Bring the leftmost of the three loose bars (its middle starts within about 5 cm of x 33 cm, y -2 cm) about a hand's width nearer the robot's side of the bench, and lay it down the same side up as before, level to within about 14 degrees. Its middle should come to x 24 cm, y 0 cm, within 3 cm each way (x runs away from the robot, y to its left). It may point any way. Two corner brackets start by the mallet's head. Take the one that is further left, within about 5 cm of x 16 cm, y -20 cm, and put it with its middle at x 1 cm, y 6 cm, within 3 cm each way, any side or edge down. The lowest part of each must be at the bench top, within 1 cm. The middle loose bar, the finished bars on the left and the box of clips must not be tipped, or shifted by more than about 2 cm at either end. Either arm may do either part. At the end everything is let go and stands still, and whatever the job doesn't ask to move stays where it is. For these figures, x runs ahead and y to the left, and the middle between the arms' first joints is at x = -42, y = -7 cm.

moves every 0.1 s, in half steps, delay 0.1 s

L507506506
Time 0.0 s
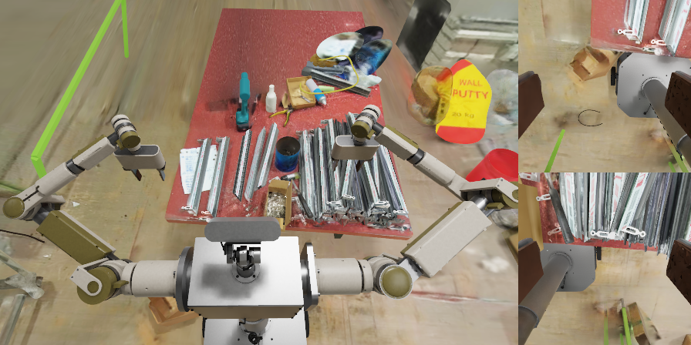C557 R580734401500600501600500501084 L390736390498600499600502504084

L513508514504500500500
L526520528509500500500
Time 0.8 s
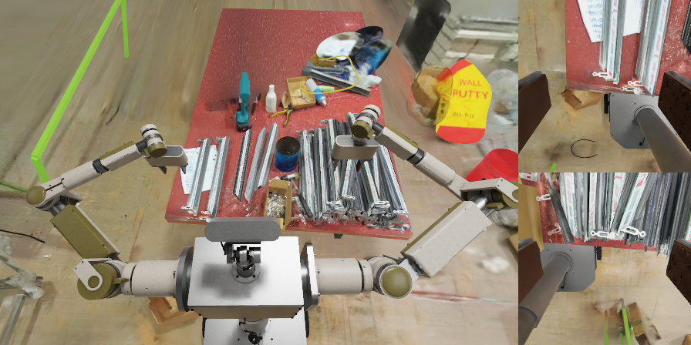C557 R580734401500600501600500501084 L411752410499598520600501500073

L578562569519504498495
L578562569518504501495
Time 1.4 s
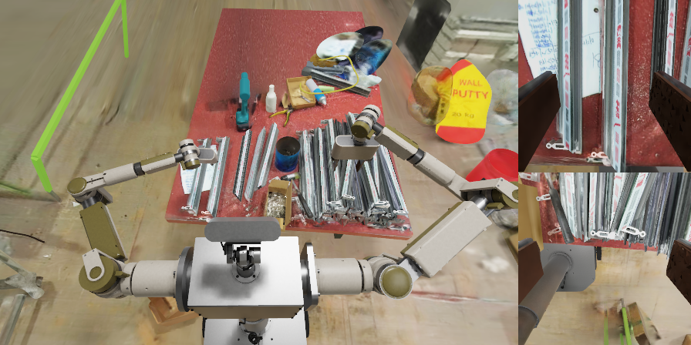C557 R580734401500600501600500501084 L436771434503591542600499495060

L580562569518504501500
L579566567517504499494
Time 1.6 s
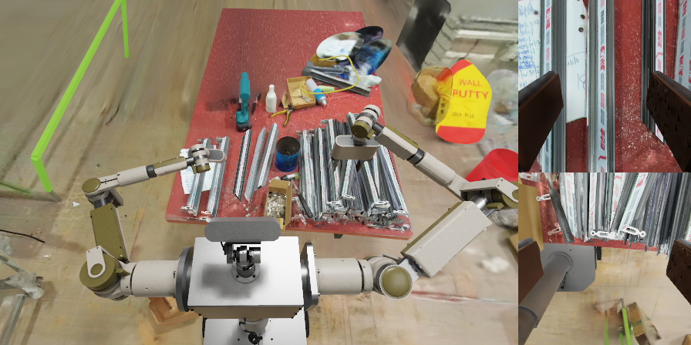C557 R580734401500600501600500501084 L444777442503587549600500493057

L579568567519502498495
L572572561515502500500
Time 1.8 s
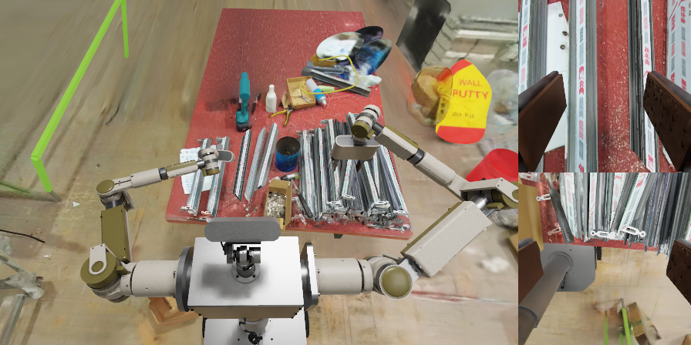C557 R580734401500600501600500501084 L453784450505583555600500492052

L571578558513502499500
L555574547511500499500
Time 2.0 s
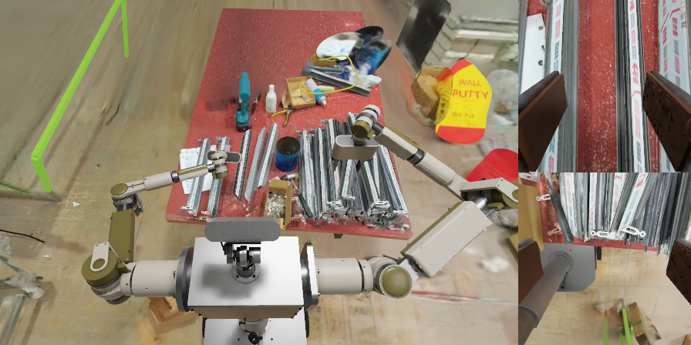C557 R580734401500600501600500501084 L460792457506580560600500491052

L543570535508500498500
L532558527506500499500
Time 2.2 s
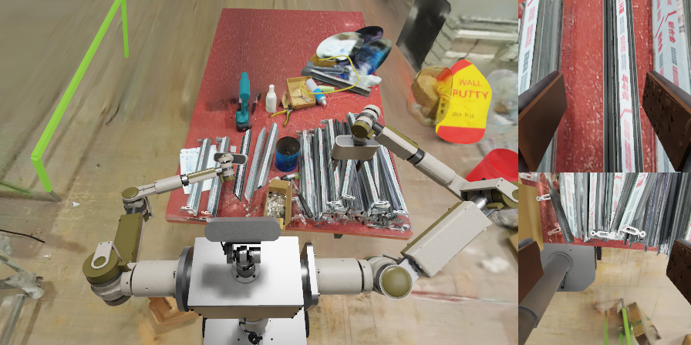C557 R580734401500600501600500501084 L465800461506578562600500490052

L523548520
L517530514502498499500
